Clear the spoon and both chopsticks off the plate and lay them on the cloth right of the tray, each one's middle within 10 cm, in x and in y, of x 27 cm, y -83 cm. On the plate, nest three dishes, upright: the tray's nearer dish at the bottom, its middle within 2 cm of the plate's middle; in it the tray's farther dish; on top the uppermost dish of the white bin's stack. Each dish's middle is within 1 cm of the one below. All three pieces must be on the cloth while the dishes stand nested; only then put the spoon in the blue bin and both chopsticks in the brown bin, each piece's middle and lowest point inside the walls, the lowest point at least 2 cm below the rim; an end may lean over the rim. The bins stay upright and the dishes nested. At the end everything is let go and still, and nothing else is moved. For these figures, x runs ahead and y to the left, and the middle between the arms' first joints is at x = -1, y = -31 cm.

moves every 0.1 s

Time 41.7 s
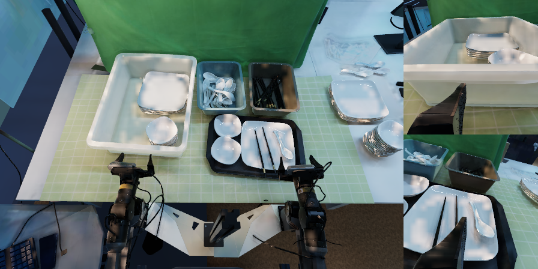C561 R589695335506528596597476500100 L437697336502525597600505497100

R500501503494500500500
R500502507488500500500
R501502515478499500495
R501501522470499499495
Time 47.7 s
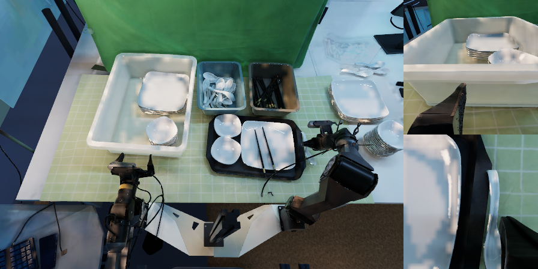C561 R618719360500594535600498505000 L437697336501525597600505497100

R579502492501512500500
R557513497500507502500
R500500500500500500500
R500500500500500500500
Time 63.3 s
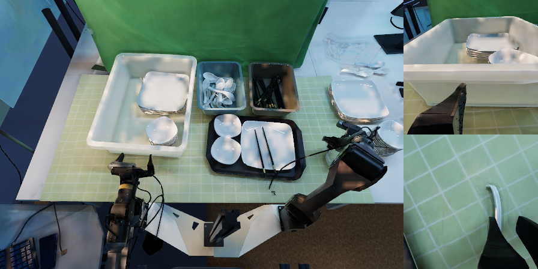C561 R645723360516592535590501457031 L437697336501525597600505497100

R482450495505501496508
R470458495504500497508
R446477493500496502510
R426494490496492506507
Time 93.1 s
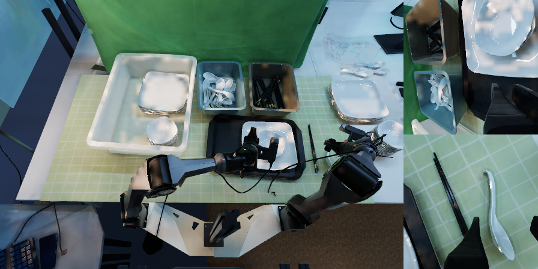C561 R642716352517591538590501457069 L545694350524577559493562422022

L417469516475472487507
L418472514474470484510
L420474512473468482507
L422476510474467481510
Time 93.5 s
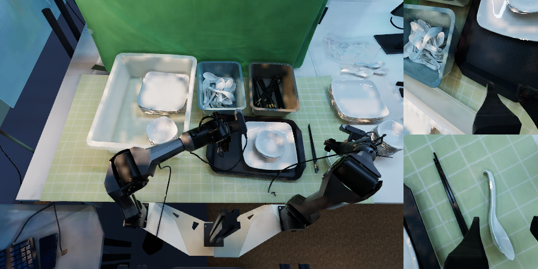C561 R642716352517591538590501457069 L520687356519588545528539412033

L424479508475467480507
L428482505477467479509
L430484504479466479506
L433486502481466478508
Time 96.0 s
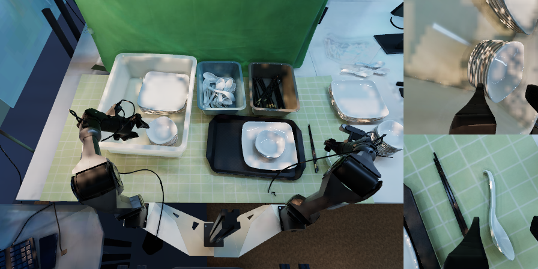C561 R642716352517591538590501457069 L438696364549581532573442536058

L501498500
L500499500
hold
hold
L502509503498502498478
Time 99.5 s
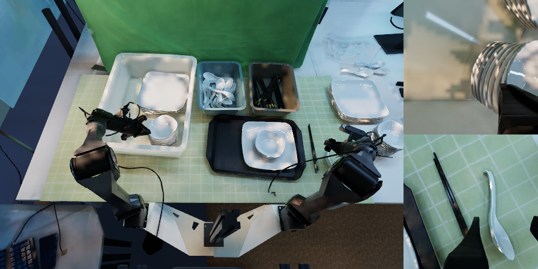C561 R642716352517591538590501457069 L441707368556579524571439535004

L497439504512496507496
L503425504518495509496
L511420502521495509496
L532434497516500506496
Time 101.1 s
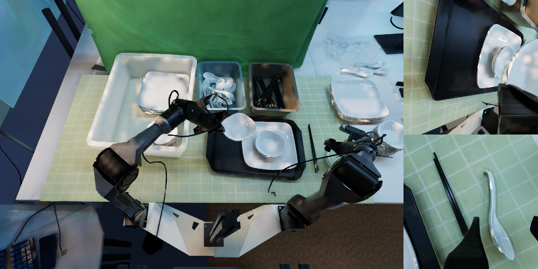C561 R642716352517591538590501457069 L522685359558580515578440519004

L580510502496496495496
L578513503497495495496
L576515504498495495496
L561516505499496495496
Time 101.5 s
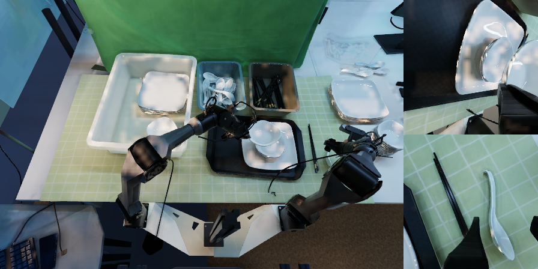C561 R642716352517591538590501457069 L547695357559580511576441526004

L548516506500497496496
L532510507502498496496
L523505508503498496496
L514494508504498496496
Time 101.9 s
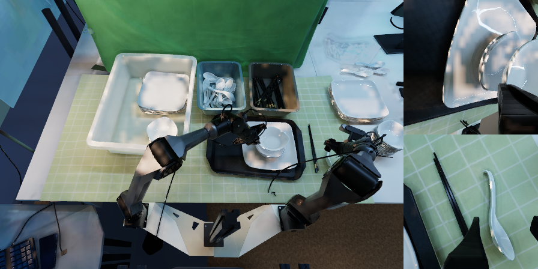C561 R642716352517591538590501457069 L557705357558581509576442529004

L509487508504499496496
L505482508504499496496
L504481508504499496496
L504482508504499496496
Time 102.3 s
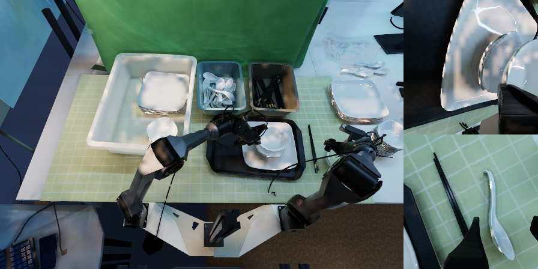C561 R642716352517591538590501457069 L558706357559580510576441529004

L504482508504499496496
L503485506503499497496
L501489505502499498496
L500492503
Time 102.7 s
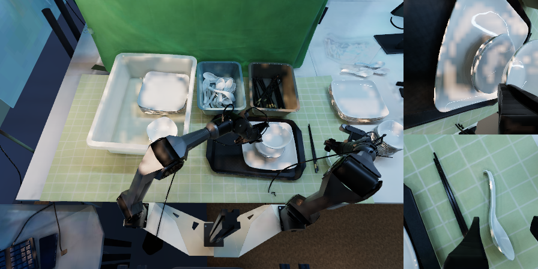C561 R642716352517591538590501457069 L559703358560579512574439528004

L499495502
L499497501
hold
hold
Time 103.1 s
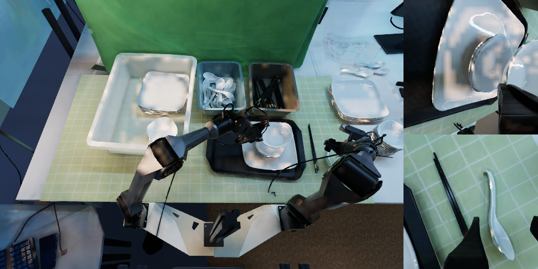C561 R642716352517591538590501457069 L559702358561578512574438527004

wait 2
L500510503507503504496
L500520506513505507496
L500529507518508510496
L501538504519510513496
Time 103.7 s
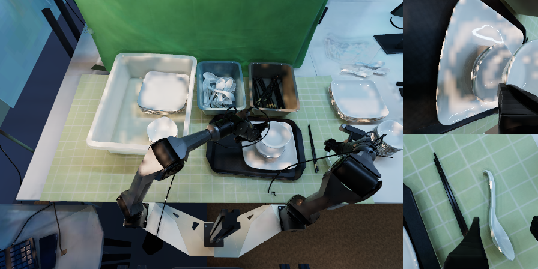C561 R642716352517591538590501457069 L559705361557579521578440515004

L501538501513508511496
L500533499508506508496
L500522498503503504496
L501514498501502502496
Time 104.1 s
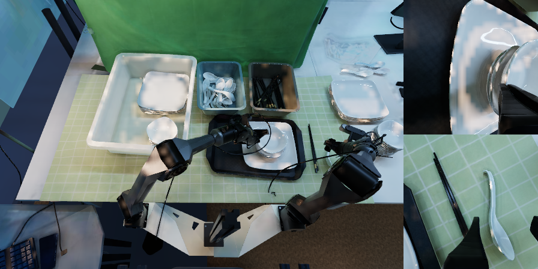C561 R642716352517591538590501457069 L559712362553581525583444506004

L501509497500502502514
L500509496500502502509
L500509496500501502505
L500509496
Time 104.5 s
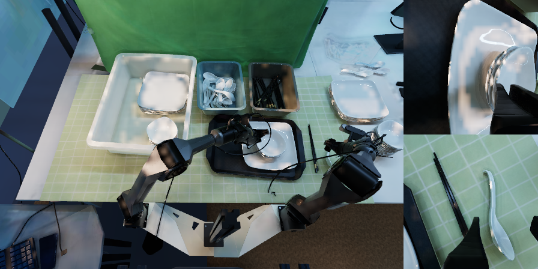C561 R642716352517591538590501457069 L559712362553580526582444505013

L499509496
L498509497
L498508498
L499505499
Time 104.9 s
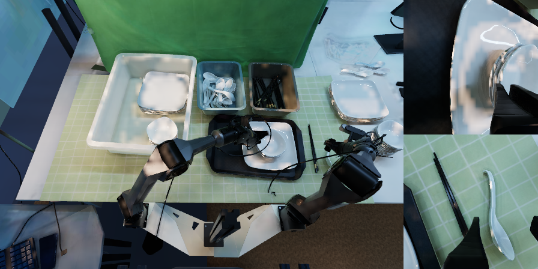C561 R642716352517591538590501457069 L559714361553581526583445504013

L499502499
hold
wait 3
L496491498
L492484495
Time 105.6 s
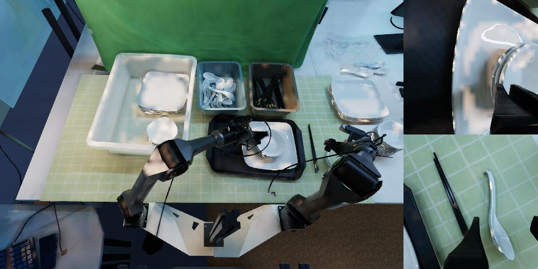C561 R642716352517591538590501457069 L559714361552582525584446504013

L485469494
L481457495
L468445496504502499500
L457438497507503498500
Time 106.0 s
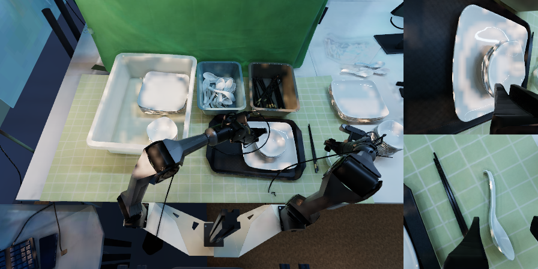C561 R642716352517591538590501457069 L552700358553581526583445502013

L441443495509505500506
L431451493510505502506
L424463491510505505508
L421471489509505507505
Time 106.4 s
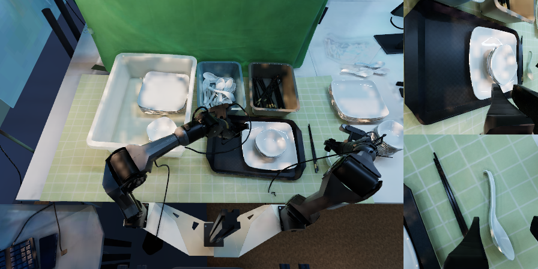C561 R642716352517591538590501457069 L530684355553579532584447491022

L418478489510504507507
L417481489510503507505
L417486490511501507508
L416489490511499507506
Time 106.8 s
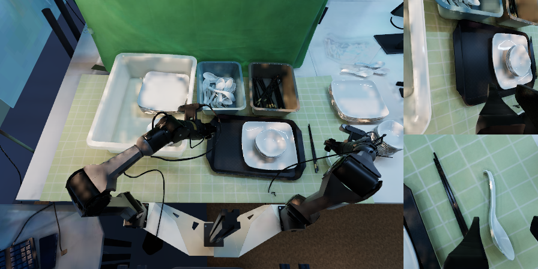C561 R642716352517591538590501457069 L502677351548578540588455484031

L416493491511495507507
L415496491510492507500
L423498492509489506505
L430499493508488506500
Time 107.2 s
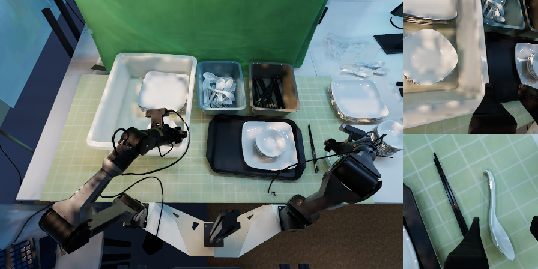C561 R642716352517591538590501457069 L478675348539576551591462487038

L449499495506489504500
L463499496504492503500
L480500498502495501500
L491500499
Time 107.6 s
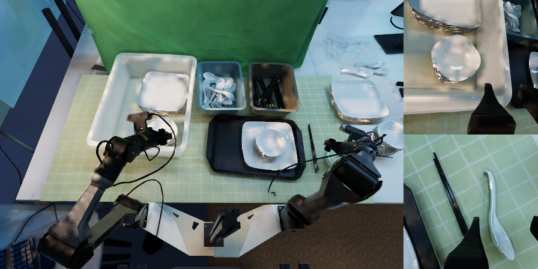C561 R642716352517591538590501457069 L463675347530575559594466495039

L497500499
hold
hold
hold
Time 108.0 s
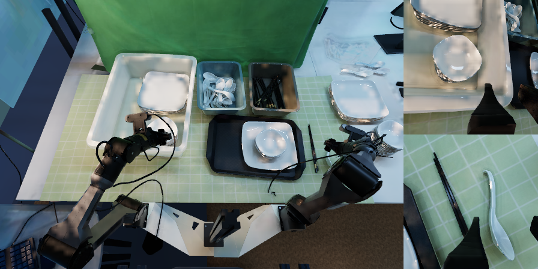C561 R642716352517591538590501457069 L463675347530575560594466495039

hold
hold
hold
hold
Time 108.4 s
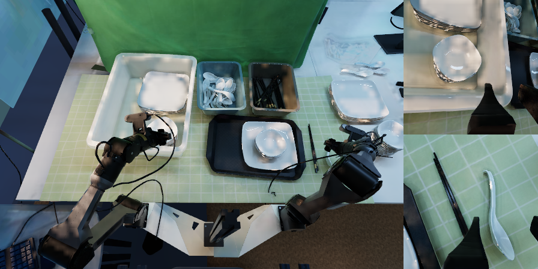C561 R642716352517591538590501457069 L463675347530574560594466495039

R502510504500501501481
R503520509500501501481
R506531513500502501474
R507537516500503500483
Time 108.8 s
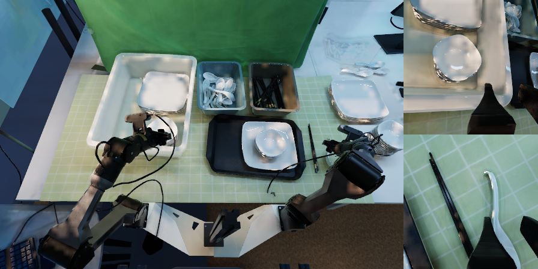C561 R642720354517591538590502456043 L463675347530574559594466495039

R507532513500502500491
R505525509
R503518505
R503514504
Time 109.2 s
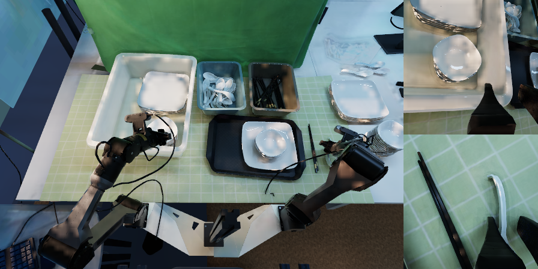C561 R644729358517591538589502454034 L463675347530574559594466495039

R502510503
R501506501
R501504501500500499466
R501503500500500499466
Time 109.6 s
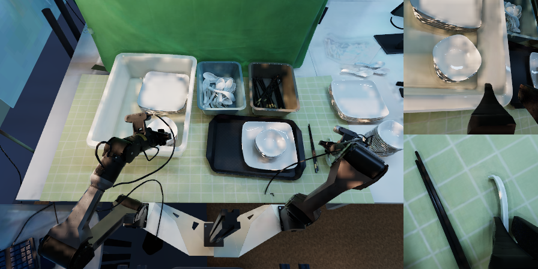C561 R644730358517591538589502454019 L463675347530574559594466495039

R501503500500500499481
R500504499499500500490
R500504499499500500490
R499503499499500500490
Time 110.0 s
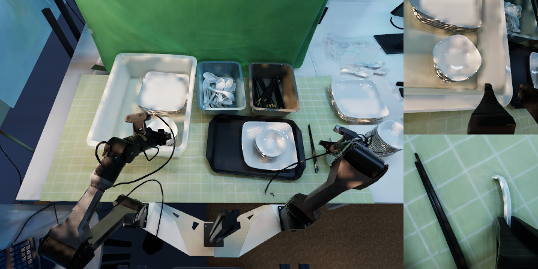C561 R645730359518591538589502454011 L463675347530574559594466495039

R499503499
R499503499
R499503498
R499503498
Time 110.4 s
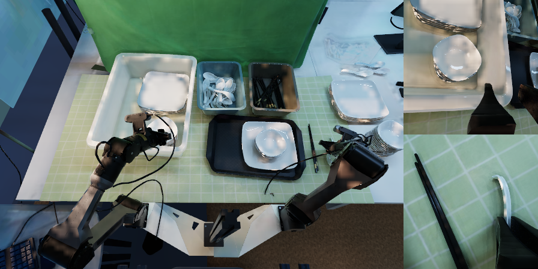C561 R645730359518591538589501454011 L463675347530574559594466495039

R499503498
R499502499
R499502499
R499502499
R499492500
R499482501500500501490
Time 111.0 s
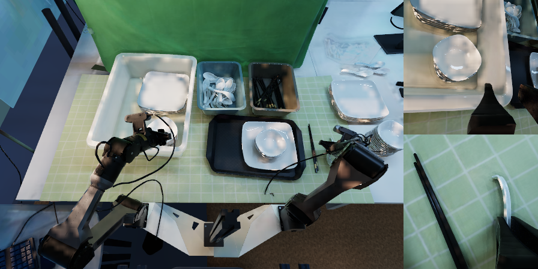C561 R645730359519591537589501454011 L463675347530574559594466495039

R498459504505500497490
R497437509510500493490
R485425520513496491490
R472425528513492492490
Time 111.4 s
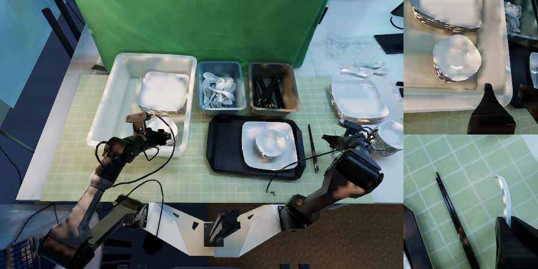C561 R643717360522588543589499455011 L463675347530574559594466495039

R450441536509486496490
R437455541505482499490
R429466542502481501490
R427469542501481502490
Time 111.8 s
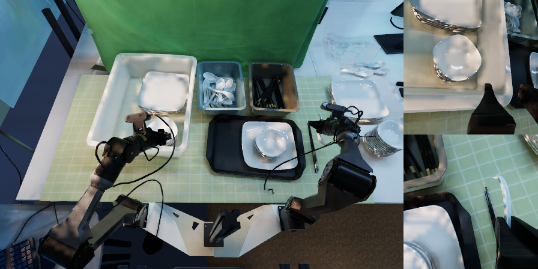C561 R621703375513585551597500475011 L463675347530574559594466495039

R426470542500482502490
R426472542500483501490
R426477542499485500490
R427480542498487500490
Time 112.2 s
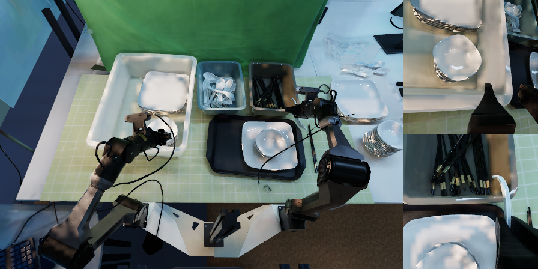C561 R596697390502586551600500496011 L463675347530574559594466495039

R427482542498489499490
R427483542499491499490
R428485542501494499490
R428487543502496498490
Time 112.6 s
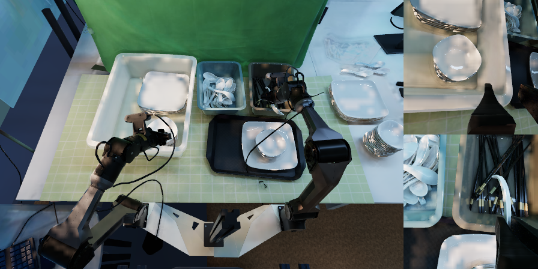C561 R574695403498587549600499507011 L463675347530574559594466495039

R429489543504497499490
R429489543505499499490
R429489543508500501490
R429489543510501502490
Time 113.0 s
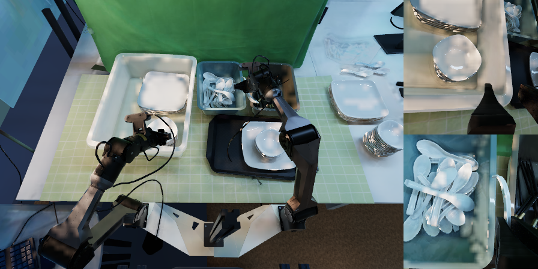C561 R549696419498585552599496510011 L463675347530574559594466495039

R435489540512501504490
R442489536513502505490
R460492525510502504490
R475495516507502503490
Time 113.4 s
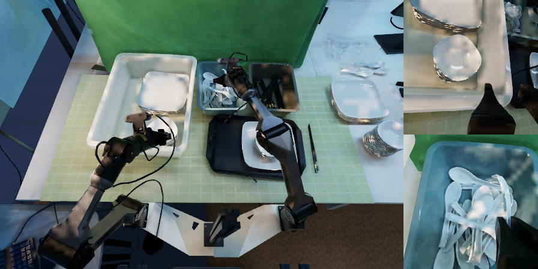C561 R526700433495578562599498510011 L463675347530574559594466495039

R490492508504501502490
R498487504503501502490
R501483501503501501490
R502482500503501501490
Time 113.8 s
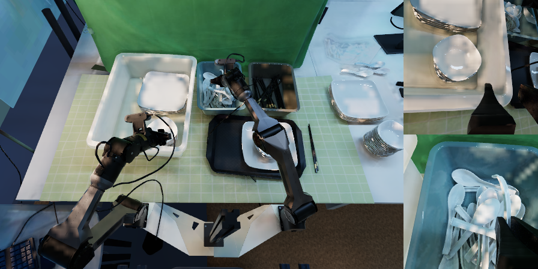C561 R524702434495578563600499509011 L463675347530574559594466495039

R502482500503501501490
R502483500
R501484499
R501486499
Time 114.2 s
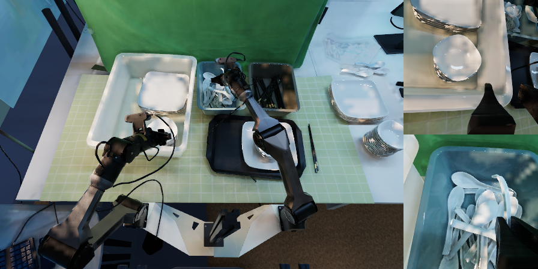C561 R525699434495577564600499509011 L463675347530574559594466495039

R501491500
R501497500
hold
hold
R500513499496500500490
